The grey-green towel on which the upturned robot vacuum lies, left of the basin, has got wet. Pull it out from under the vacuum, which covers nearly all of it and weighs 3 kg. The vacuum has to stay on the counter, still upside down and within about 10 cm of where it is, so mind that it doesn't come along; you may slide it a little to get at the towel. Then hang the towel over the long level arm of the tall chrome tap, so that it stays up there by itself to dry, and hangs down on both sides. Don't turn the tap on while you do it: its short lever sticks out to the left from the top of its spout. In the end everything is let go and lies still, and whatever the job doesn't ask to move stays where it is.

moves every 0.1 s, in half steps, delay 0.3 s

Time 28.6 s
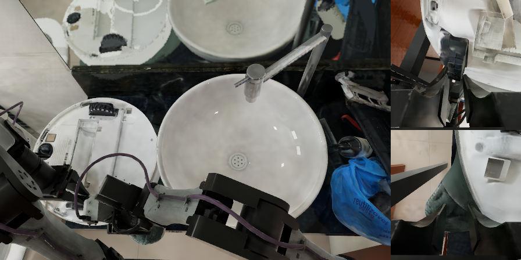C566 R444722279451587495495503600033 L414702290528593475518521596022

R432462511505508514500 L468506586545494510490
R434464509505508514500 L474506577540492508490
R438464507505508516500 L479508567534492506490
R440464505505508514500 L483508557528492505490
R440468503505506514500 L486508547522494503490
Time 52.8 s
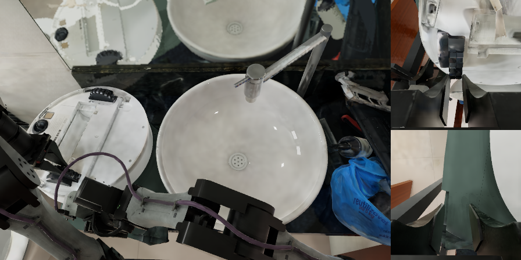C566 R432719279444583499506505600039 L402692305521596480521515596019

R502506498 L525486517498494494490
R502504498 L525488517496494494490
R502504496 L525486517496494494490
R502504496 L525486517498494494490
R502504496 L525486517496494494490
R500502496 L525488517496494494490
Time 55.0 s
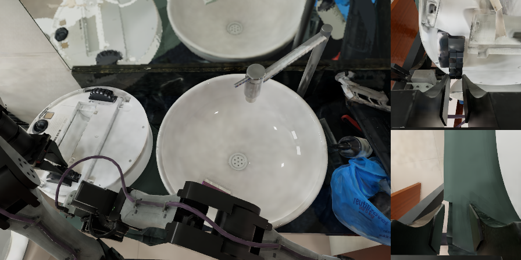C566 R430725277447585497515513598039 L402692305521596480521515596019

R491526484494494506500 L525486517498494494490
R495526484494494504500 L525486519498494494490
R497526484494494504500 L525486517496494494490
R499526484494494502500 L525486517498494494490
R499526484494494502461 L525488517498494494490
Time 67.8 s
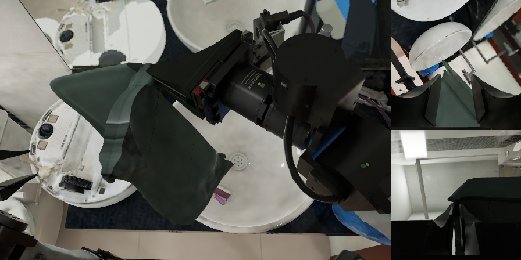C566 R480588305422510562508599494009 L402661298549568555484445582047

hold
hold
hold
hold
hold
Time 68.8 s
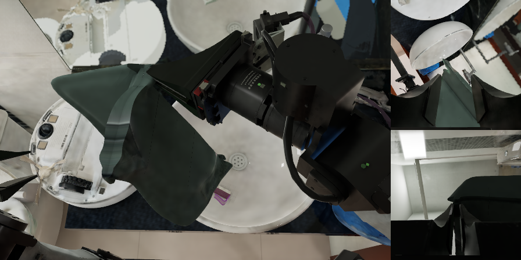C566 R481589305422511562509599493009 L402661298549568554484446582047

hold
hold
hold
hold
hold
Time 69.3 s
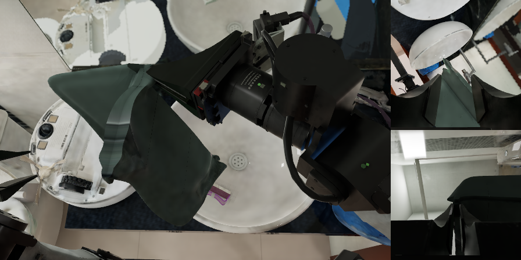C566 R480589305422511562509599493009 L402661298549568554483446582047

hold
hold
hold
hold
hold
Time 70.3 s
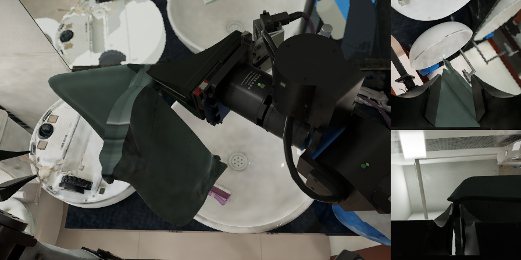C566 R480589305422511562509599493009 L402661298549568555483446582047

hold
hold
hold
hold
hold
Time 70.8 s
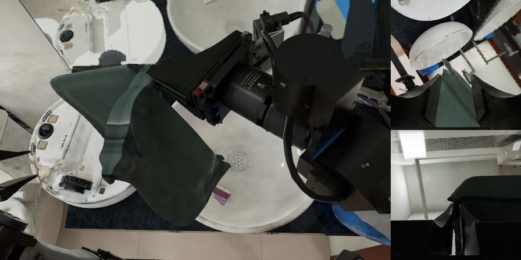C566 R480589305422511562509599493009 L402661298549568555483446582047

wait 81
R497498512498512500492
R493498522494524502492
R492498536490534505492
R488496545486540505492
R489494555486546507492
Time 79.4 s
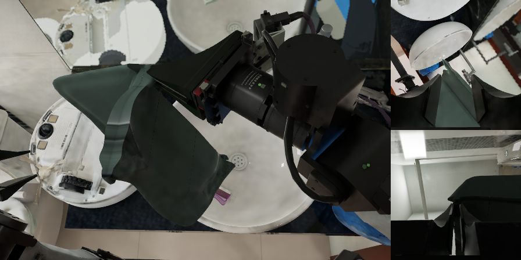C566 R480589305424511563509599493009 L402661298549568555483446582047

R493492558486550507492
R497492556486552507492
R501490558486554507492
R503492558486554507492
R505496556486554507492
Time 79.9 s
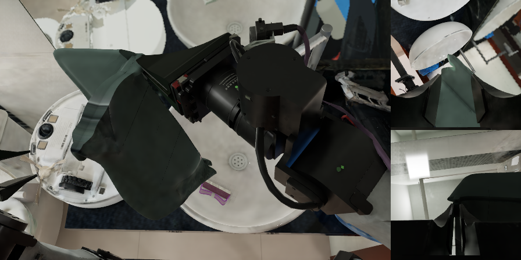C566 R476589310438514577504599486009 L402661298549568555483446582047

R507500554488556507492
R509502552490556505492
R511502550492556504492
R513502549492556502492
R514504535494542502492
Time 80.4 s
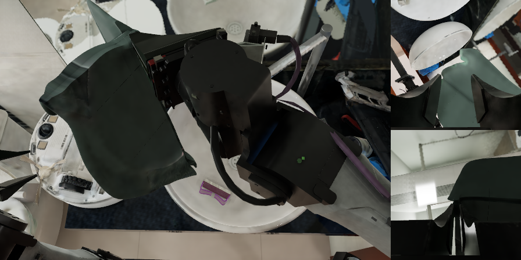C566 R474587318458516589497598481009 L402661298549568555483446582047

R516506531494540500492
R515508527494538500492
R509506528496538500492
R507512520496528498492
R509518518496528496492
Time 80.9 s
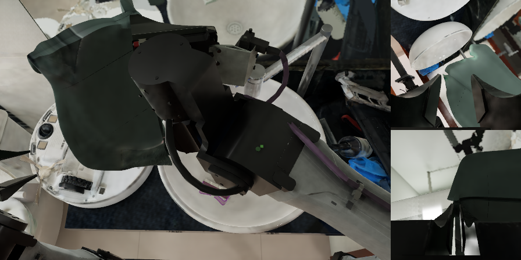C566 R474586325481518597489597480009 L402661298549568555483446582047

R509514518496528496492
R505508520496530496492
R505512518496528496492
R507518514496524494492
R508522506496518492492
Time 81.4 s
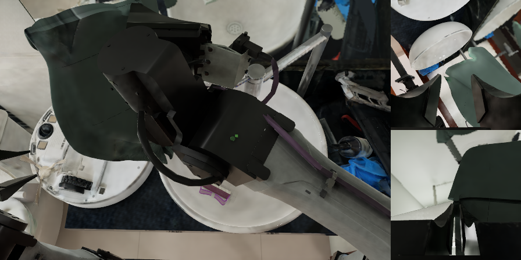C566 R474585329494518598484597481009 L402661298549568555483446582047

R506518504496514492492
R504514502498510494492
R502512502498510494492
R500514502498508494492
R500514502498508494492
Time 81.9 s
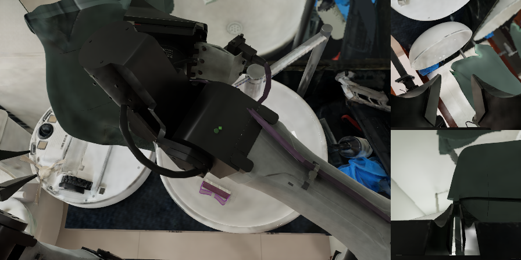C566 R474585330500519598482597482009 L402661298549568555483446582047

R502510502498506496492
R504504500
hold
hold
R500496500
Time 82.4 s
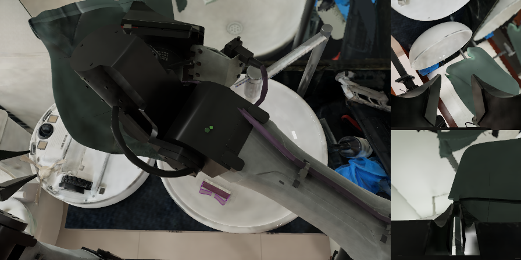C566 R474588331504520598487597481009 L402661298549568555483446582047

R500496500500500506492
R500496500500500506492
hold
hold
R500496500500500506492
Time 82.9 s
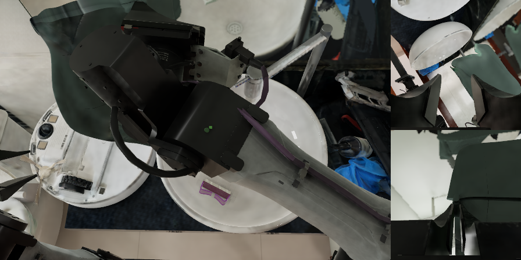C566 R474588331505519598487597481009 L402661298549568555483446582047

R500496500
hold
hold
hold
hold
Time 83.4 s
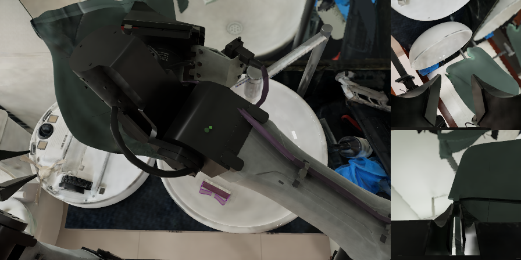C566 R474588331505519598487597481009 L402661298549568555483446582047

hold
hold
hold
hold
hold
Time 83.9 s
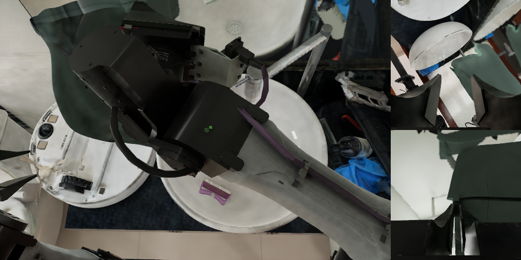C566 R474588331505519598487597481009 L402661298549568555483446582047

hold
hold
hold
hold
hold
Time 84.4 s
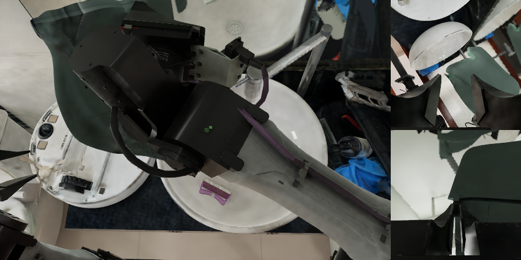C566 R474588331505519598487597481009 L402661298549568555483446582047

hold
hold
hold
hold
hold
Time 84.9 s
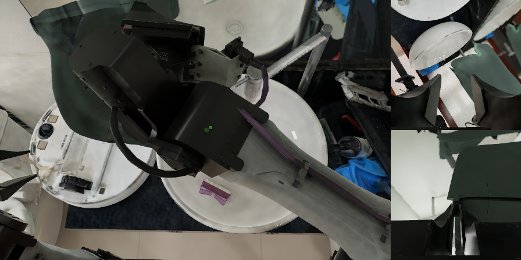C566 R474588331505520598487597481009 L402661298549568555483446582047

hold
hold
hold
hold
hold
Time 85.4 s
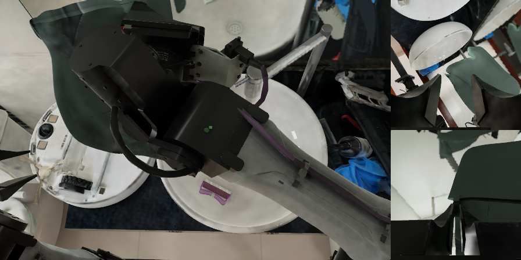C566 R474588331504519598487597481009 L402661298549568555483446582047

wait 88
R504498502504502506492
R506498504510504509492
R508494504515506511492
R512478503521508515492
R516466505523510515492
R520462505525510513492
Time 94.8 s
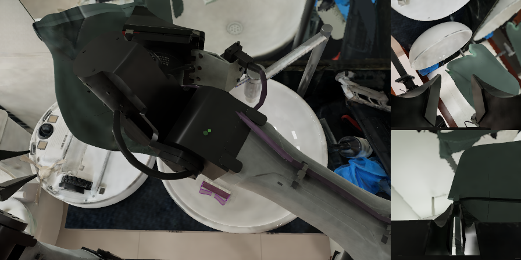C566 R474591331504519598486597482009 L402661298549568555483446582047

R520462505524510507492
R518468505524510501492
R525470511522510493492
R529472517517510487492
R541474528513508477492
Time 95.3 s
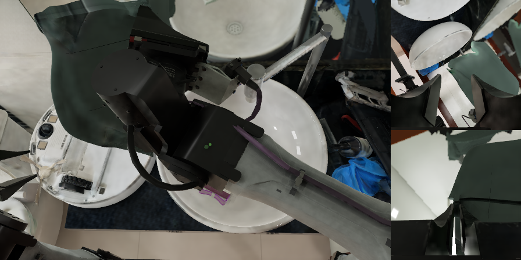C566 R475590332507509599468595494009 L402661298549568555483446582047

R548476534511508471492
R554482537506504466492
R548488538504500462492
R548494540500494458492
R546498542498492456492
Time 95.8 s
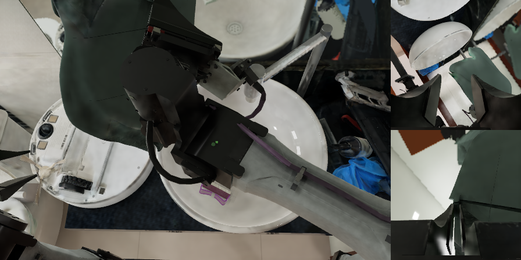C566 R484588337514502599459591504009 L402661298549568555483446582047

R542502540498488454492
R534504534496488452492
R523508527496486452492
R505506516496486454492
R501508512496486452492
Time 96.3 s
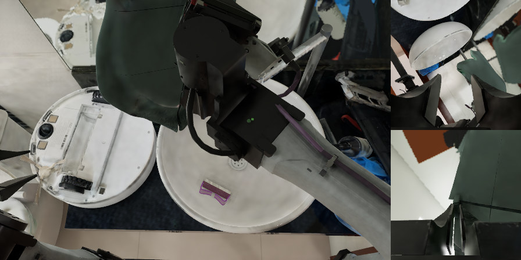C566 R497587346517501599459591506009 L402661298549568555483446582047

R499508510496488452492
R505508512496490452492
R507508512496492452492
R505508510496492454492
R502510508496492452492
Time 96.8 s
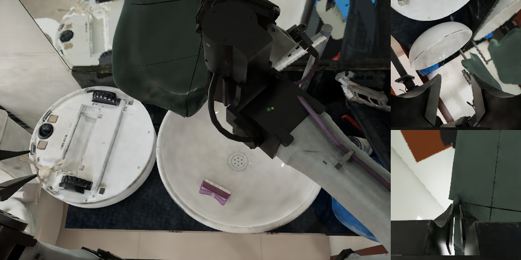C566 R501587350514501599460592505009 L402661298549568555483446582047

R502510508496492452492
R502510508496492452492
R498508504496492454492
R494508500496494454492
R490508499496494454492
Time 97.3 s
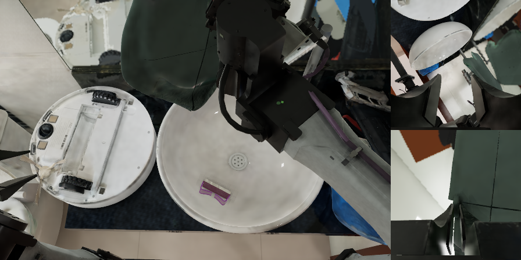C566 R504587352513501599461592504009 L402661298549568555483446582047

R490510499496494454492
R490508499496494454492
R492508498496494454492
R494508498496496456492
R496508498496498458492
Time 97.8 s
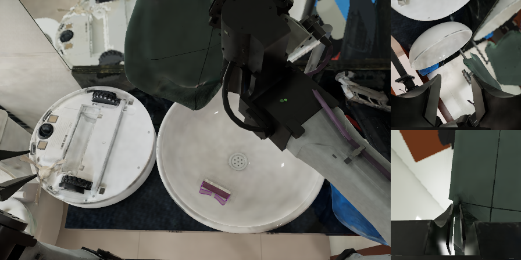C566 R505587352512501599462592504009 L402661298549568555483446582047

R498510500496500462492
R498510500496500466492
R498510500497500472492
R498508500497500476492
R500504500499500480492
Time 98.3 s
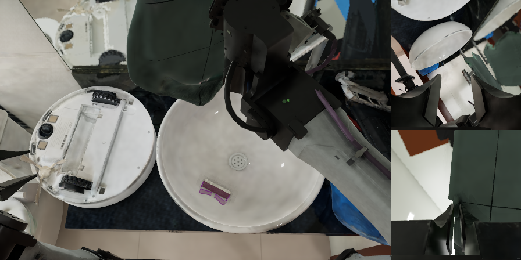C566 R504587352509501600470595502009 L402661298549568555483446582047

R500502500499500484492
R500500500499502490492
hold
hold
hold
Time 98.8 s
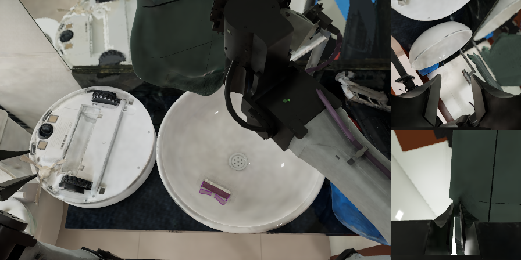C566 R504589352509501600479598501009 L402661298549568555483446582047

hold
R500496500
hold
hold
hold
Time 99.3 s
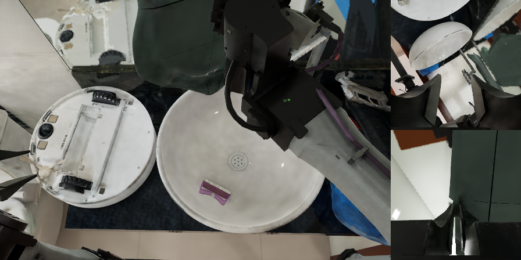C566 R504589352509501600481598501009 L402661298549568555483446582047

hold
hold
R500496500
R500496500
R502496500
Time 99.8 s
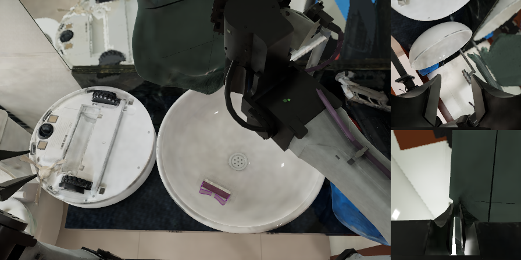C566 R504589352509501600481598500009 L402661298549568555483446582047

hold
hold
hold
hold
hold
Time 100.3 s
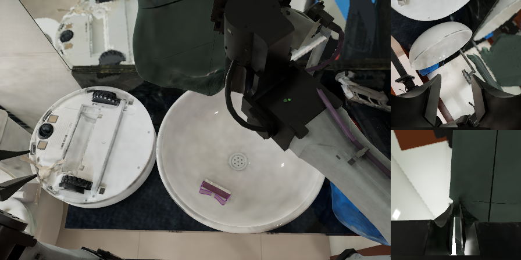C566 R504589352509501600481598501009 L402661298549568555483446582047

hold
hold
hold
hold
hold
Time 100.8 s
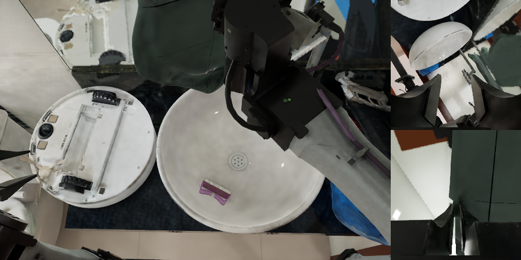C566 R504588352510501600481598501009 L402661298549568555483446582047

hold
hold
hold
hold
hold
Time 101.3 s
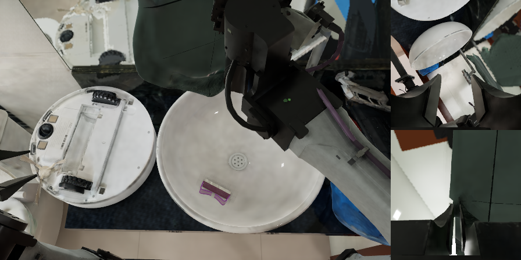C566 R504588352510501600480598501009 L402661298549568555483446582047

hold
hold
hold
hold
hold
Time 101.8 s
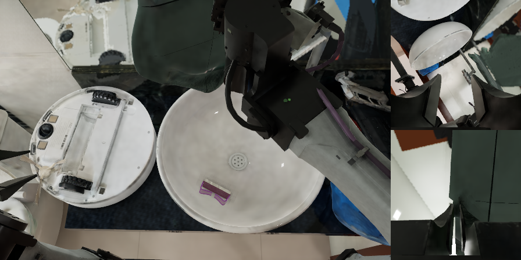C566 R504588352510501600480598501009 L402661298549568555483446582047

hold
hold
hold
hold
hold
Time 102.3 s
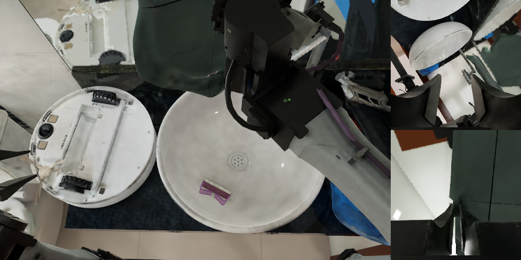C566 R504588352510501600480598501009 L402661298549568555483446582047

hold
hold
hold
hold
hold
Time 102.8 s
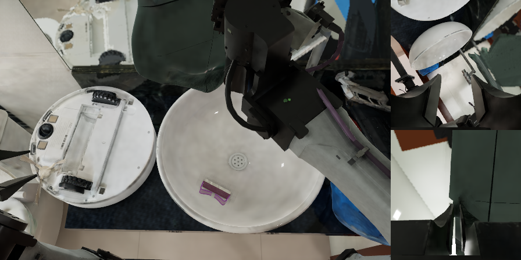C566 R504588352510501600480598501009 L402661298549568555483446582047

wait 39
R524502505498496492492
R550506507493492486492
R572510502491488480492
R581512488489486475492
R570518462487480475492
R557534447483478475492
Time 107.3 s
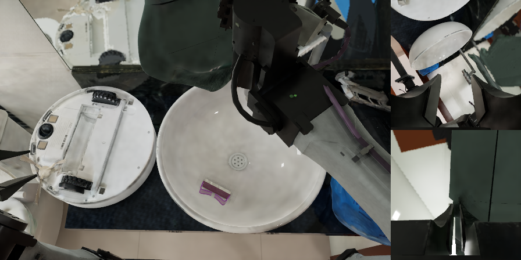C566 R511589355511502599482598499009 L402661298549568555483446582047

R547550438483478479492
R543556432483482481492
R523552449485484485492
R523546447489488489492
R527546441492490490492
